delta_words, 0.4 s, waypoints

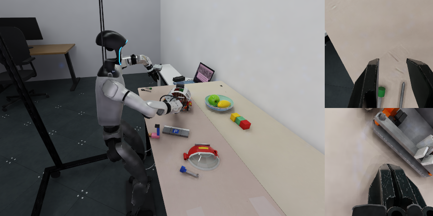R 80 564 871, 1 70 71, 86 -36 35, 0. L -36 482 1189, 49 87 1, -30 17 -94, 30. Camera 587, 0 53 85, 100 0 0

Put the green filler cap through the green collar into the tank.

L left 33 down 17 away 34 tipaway 7 ccw 2 tipleft 15 close 1
